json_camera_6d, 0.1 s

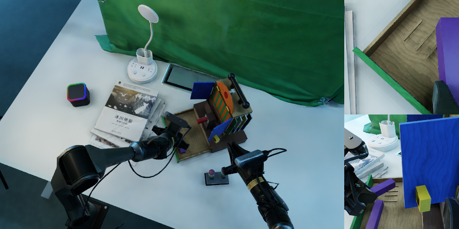R 195 104 861, -37 -69 63, 93 -28 23, 12. L 13 72 1018, 25 -13 96, 86 48 -16, 18. Camera 1020, 0 -42 -91
{"right": {"position": [0.195, 0.104, 0.861], "rotation": [-0.016, -0.670, -0.742, 0.931, -0.281, 0.234], "gripper": 0.012}, "left": {"position": [0.013, 0.072, 1.018], "rotation": [0.439, -0.867, -0.235, 0.863, 0.480, -0.158], "gripper": 0.018}}

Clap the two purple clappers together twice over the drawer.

{"right": {"position": [0.206, 0.090, 0.866], "rotation": [-0.001, -0.618, -0.786, 0.934, -0.280, 0.220], "gripper": 0.012}, "left": {"position": [0.037, 0.071, 1.017], "rotation": [0.401, -0.874, -0.275, 0.869, 0.458, -0.188], "gripper": 0.000}}
